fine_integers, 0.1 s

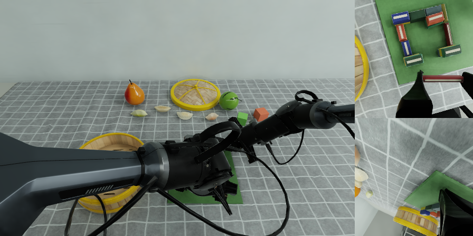R 383 -130 19, 10 60 -79, -89 -30 -34, 0. L 230 -33 64, 27 -7 -96, -27 -96 0, 63. Camera 4 27 507, 73 -1 -68, -1 -100 0
38252,-12984,1930,-21171,13623,3395,0,22957,-3311,6435,30465,-4252,4387,6331

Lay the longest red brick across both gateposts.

38252,-12984,1930,-21171,13623,3395,0,24568,-3386,6405,30778,-2655,4574,5896
